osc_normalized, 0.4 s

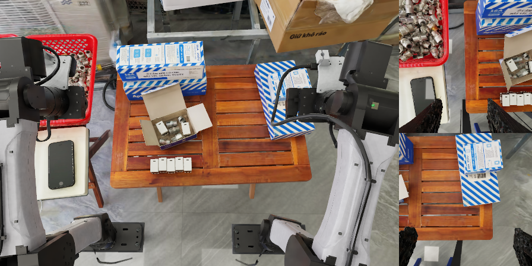R 274 -268 316, 47 2 -88, 2 -100 -1, 94. L 278 257 291, 42 -1 -91, 2 -100 2, 46. Camera -17 -25 900, 35 0 -94, 1 -100 1

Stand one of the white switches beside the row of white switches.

[0.000, 0.000, 0.000, 0.000, 0.000, 0.000, -1.00, 0.035, -0.263, -0.258, -0.026, 0.091, 0.178, 0.28]
